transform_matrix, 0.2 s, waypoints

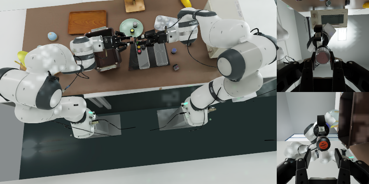R 358 -45 242, -8 100 0, 0 0 -100, 56. L 369 4 244, 6 -100 -4, 100 6 5, 33. Camera -209 7 1086, 28 -2 -96, -10 -99 -1
right matrix: 0.997 -0.003 -0.081 0.358 0.081 -0.005 0.997 -0.045 -0.003 -1.000 -0.004 0.242; gripper: 0.056
left matrix: 0.052 0.997 0.061 0.369 0.044 0.059 -0.997 0.004 -0.998 0.054 -0.040 0.244; gripper: 0.033

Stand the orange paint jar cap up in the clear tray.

right matrix: 0.997 -0.001 -0.081 0.359 0.081 -0.001 0.997 -0.046 -0.002 -1.000 -0.001 0.244; gripper: 0.057
left matrix: 0.013 0.997 0.080 0.356 0.011 0.080 -0.997 0.001 -1.000 0.014 -0.010 0.244; gripper: 0.000
